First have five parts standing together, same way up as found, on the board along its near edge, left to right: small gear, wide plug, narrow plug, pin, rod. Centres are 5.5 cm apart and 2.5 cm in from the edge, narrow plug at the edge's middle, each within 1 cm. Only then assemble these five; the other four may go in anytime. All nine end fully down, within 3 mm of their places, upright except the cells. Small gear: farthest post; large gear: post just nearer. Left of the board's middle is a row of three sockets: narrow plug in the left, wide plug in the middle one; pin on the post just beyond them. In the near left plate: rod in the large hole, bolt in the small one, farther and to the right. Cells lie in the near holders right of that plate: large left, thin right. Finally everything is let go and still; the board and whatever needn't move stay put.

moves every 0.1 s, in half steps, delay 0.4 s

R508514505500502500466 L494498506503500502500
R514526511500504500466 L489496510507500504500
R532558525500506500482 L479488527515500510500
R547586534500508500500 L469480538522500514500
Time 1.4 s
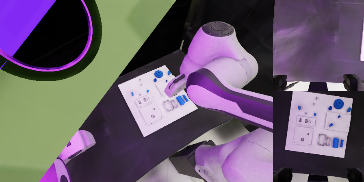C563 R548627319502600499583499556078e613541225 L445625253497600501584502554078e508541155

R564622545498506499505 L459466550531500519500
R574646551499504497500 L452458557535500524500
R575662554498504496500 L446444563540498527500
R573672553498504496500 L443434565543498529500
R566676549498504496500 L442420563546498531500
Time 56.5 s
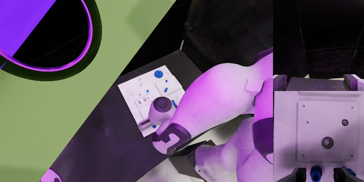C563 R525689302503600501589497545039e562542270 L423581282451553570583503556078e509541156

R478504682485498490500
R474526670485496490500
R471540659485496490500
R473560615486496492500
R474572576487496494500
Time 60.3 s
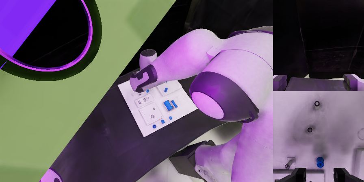C563 R518693353506599486590500544039e551557290 L423581282451553570583503556078e509541156

R495526511
R494520513
R494518513
R494518513
R494518513
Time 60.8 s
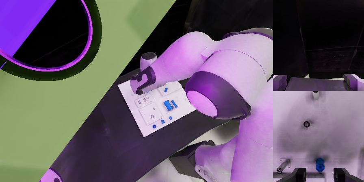C563 R519697352507599485590500544039e550558292 L423581282451553570583503556078e509541156

R495516511
R496512510
R497508508
R498502503
hold
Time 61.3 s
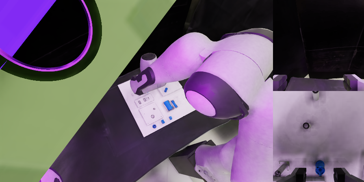C563 R518699353507599487590500544039e549559292 L423581282451553570583503556078e509541156

hold
R501496498
R501496498
R501496498
R501496498
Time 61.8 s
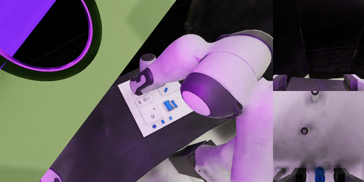C563 R518700354507599487590499544039e548561293 L423581282451553570583503556078e509541156

R501496498
R501496498
R501496498
R501496498500500500468
R501496498500500500468
R501496498500500500483
R501496498
R501496498
R502498497
R502482497
R502468497
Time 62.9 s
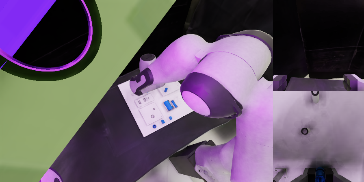C563 R518700354507599487590499544012e548560293 L423581282451553570583503556078e509541156

R507434493
R513404487
R553398453
R586404419
R619434386
R634458365
